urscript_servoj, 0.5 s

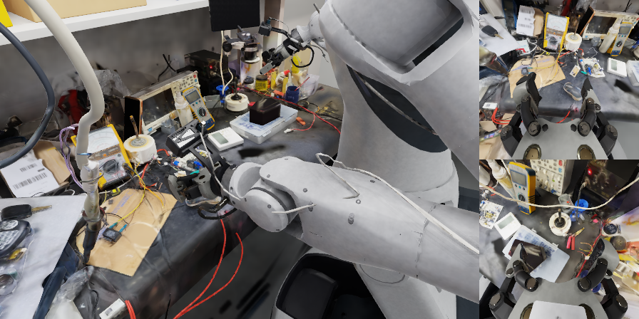R joints -86 -68 110 -115 -51 -29 69, 449 -325 186, 71 31 -63, 40 -92 0, 121. L joints 139 -68 -95 -133 65 3 -3, 302 270 171, 93 -13 -34, -10 -99 11, 81. Camera -42 604 562, 42 -67 -61, -85 -53 0
servoj([-1.5053, -1.1877, 1.9257, -2.0156, -0.8948, -0.5000, 1.1985]) # right
rq_move(0) # right
servoj([2.4245, -1.1884, -1.6640, -2.3213, 1.1354, 0.0451, -0.0564]) # left
rq_move(83) # left

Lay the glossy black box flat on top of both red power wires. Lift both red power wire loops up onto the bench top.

servoj([-1.5104, -1.1027, 1.8868, -1.9842, -0.8324, -0.5563, 1.2231]) # right
servoj([2.5413, -1.2084, -1.7238, -2.2281, 1.0123, -0.0469, 0.0218]) # left
rq_move(85) # left
